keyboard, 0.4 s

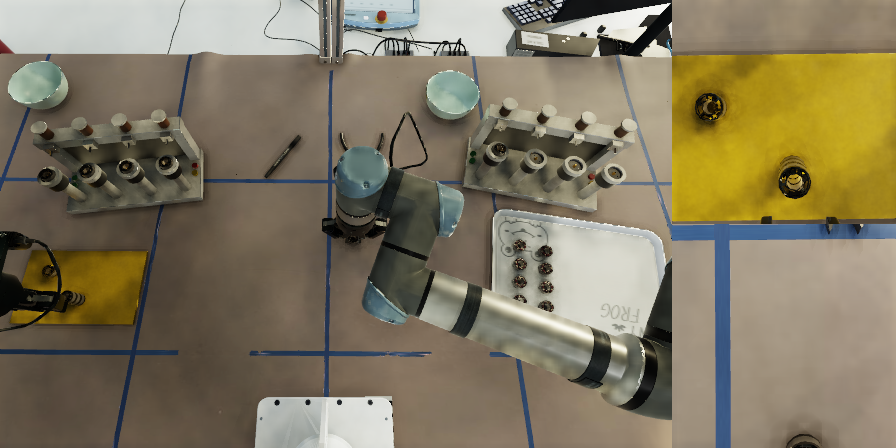R 39 780 264, 1 100 0, 100 -1 -1, 25. L -550 718 103, 0 100 0, 100 0 -2, 39. Camera 802, 0 93 35, 100 0 0

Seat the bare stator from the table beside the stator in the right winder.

R> d14 r39 w3 x25
